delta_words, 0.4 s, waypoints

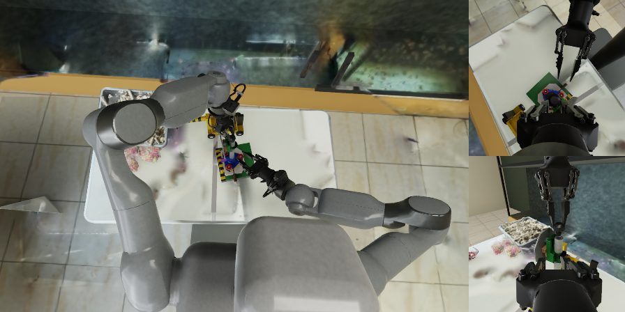R 41 1082 360, -64 43 64, 71 0 71, 33. L 2 1032 421, 21 97 -15, -54 -1 -84, 25. Camera 1388, 1 95 31, 100 -1 0

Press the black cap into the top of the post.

R right 0 tipaway 0 open 1 L right 2 down 1 away 1 tipaway 0 close 25
